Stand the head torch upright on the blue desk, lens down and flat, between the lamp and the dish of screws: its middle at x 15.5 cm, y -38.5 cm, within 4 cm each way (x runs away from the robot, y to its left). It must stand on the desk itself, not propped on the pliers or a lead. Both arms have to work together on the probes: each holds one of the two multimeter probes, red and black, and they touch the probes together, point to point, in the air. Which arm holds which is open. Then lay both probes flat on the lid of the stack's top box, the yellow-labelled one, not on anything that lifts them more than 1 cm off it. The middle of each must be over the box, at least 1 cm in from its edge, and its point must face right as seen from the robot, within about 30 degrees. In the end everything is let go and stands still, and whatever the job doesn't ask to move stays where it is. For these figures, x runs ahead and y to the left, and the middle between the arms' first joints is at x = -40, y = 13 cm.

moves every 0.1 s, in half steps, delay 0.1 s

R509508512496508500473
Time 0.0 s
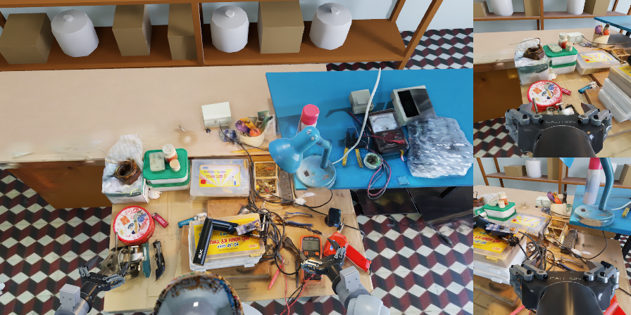C561 R561785333471555578594499535102e558757189 L403791320518559579598498479101e387716176

R519516521494514500473
R522516531492518500480e531508520
R526522533490520501494e593468509
R522522531490518501500
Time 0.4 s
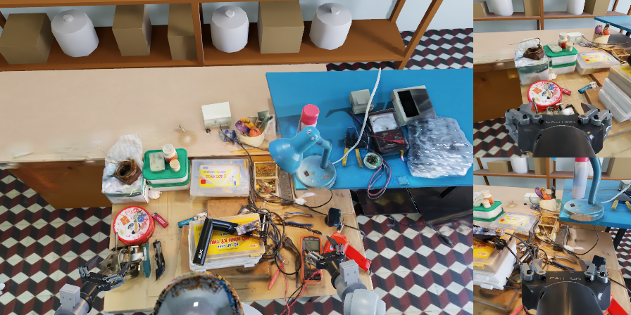C561 R566787338480559579597501524075e563757192 L403791320518559579598498479101e387716176

R521532521488518501500
R523532523486518499500
R526532527486520499500e611450552
R530532532486522499500
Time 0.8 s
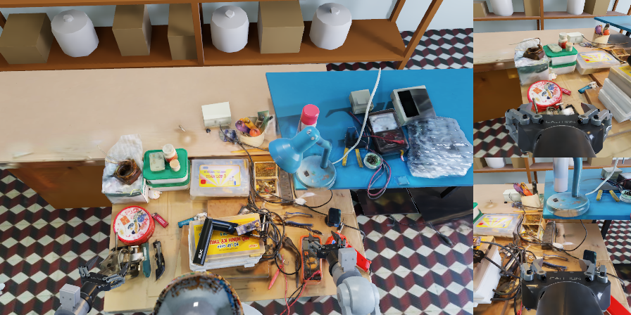C561 R571792344492564576600503508075e587747198 L403791320518559579598498479101e387716176

R532534536486526501500
R539534546486530501500e565506594
R541536552484532501500e554518607
R547538557482536499500
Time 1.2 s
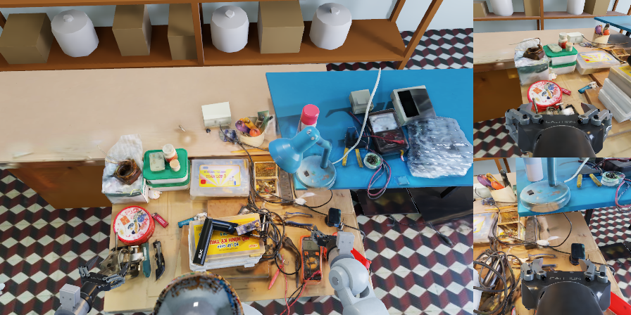C561 R579799352506573569599504487075e601746214 L403791320518559579598498479101e387716176

R552540565482538499500
R539532558486532501500e510534608
R533524544490524501500e515508583
R519512523496512500500
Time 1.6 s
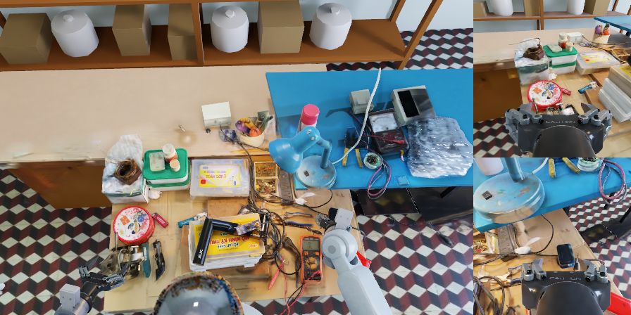C561 R588806362521580556593501463075e604754235 L403791320518559579598498479101e387716176

R507504510
hold
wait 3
R506514504500494500500
R511528509500488500500
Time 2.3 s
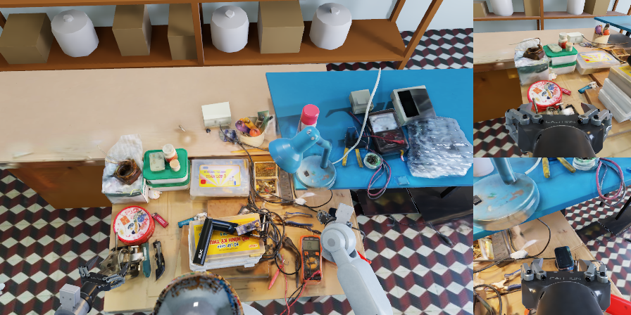C561 R589808365522581555592502461075e606753240 L403791320518559579598498479101e387716176

R523552511498480498500e548434507
R527566515498474498500e559416517
R535576512496478496500
R527578513496486498500
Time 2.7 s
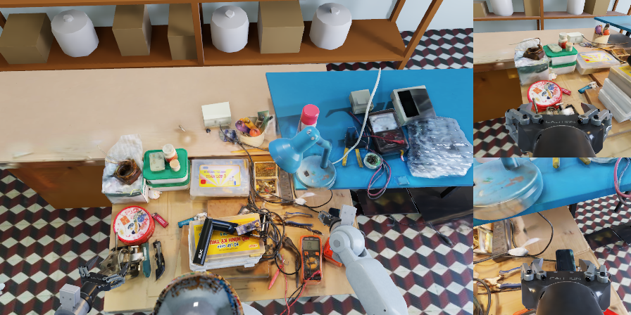C561 R592817369513580558597502475075e613743241 L403791320518559579598498479101e387716176

R517556513498494500500e514482531
R511534511e516478531
R504514506
R500506500
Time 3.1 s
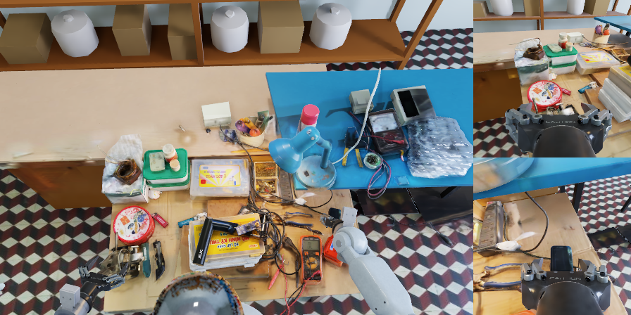C561 R594827371511581558598501480075e616740246 L403791320518559579598498479101e387716176

hold
hold
R500500500500500500460
R500500500500500500460
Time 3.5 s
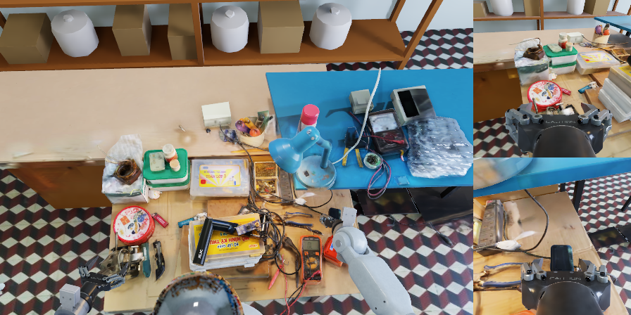C561 R594827371511581558598501480070e616740246 L403791320518559579598498479101e387716176

R500500500500500500460
R500500500500500500460
R500500500500500500460
R500500500500500500460
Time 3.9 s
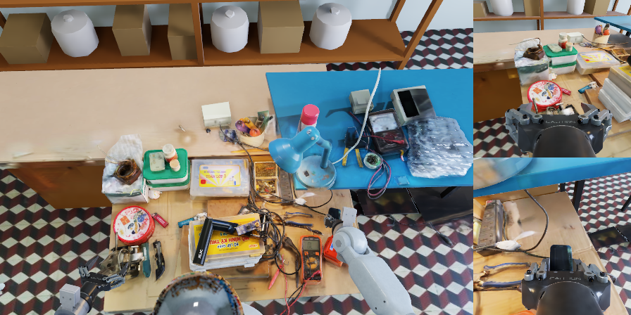C561 R595827371511581558598501480044e616739246 L403791320518559579598498479101e387716176

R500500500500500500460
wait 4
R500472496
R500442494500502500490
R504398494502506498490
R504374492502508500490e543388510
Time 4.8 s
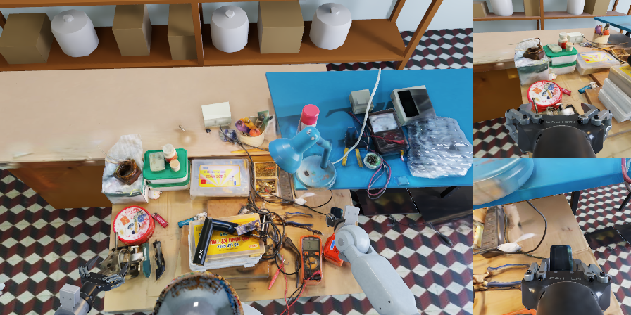C561 R595820370512581557597501477044e618734246 L403791320518559579598498479101e387716176

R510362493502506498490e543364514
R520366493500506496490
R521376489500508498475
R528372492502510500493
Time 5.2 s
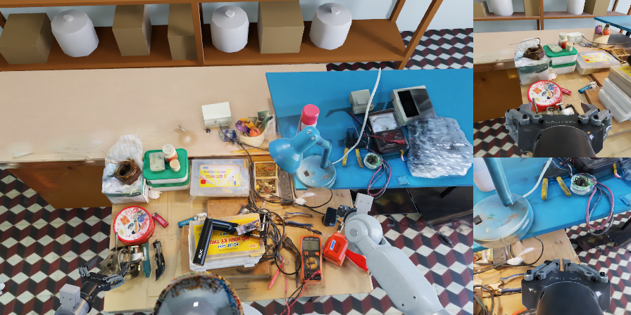C561 R599794368517581556596500471004e624717245 L403791320518559579598498479101e387716176

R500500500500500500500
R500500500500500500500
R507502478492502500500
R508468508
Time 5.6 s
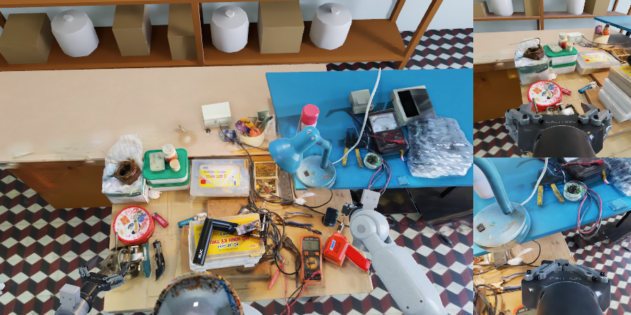C561 R601787366518582554595500468000e623718243 L403791320518559579598498479101e387716176

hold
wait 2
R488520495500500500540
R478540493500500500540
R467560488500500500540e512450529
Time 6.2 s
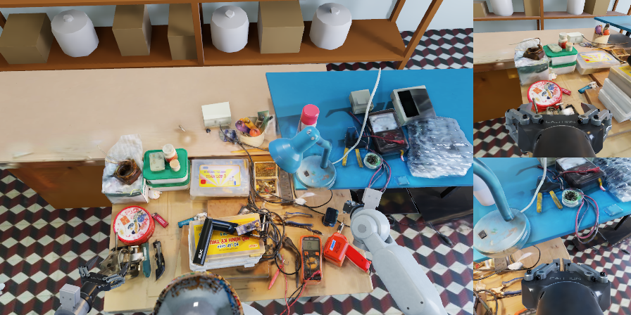C561 R600787366518581555595501467017e623717244 L403791320518559579598498479101e387716176

R463566490500500500540e515430547
R463576482498500498535
R465572484500500498523
R475556487498498496510
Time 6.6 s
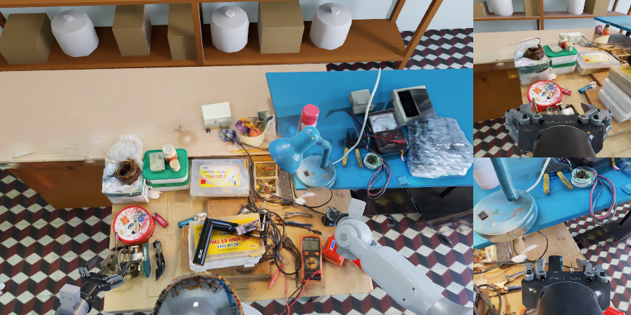C561 R592800365518580556594503466068e625703255 L403791320518559579598498479101e387716176

R479554483496496496500
R491532488
R500512494
hold
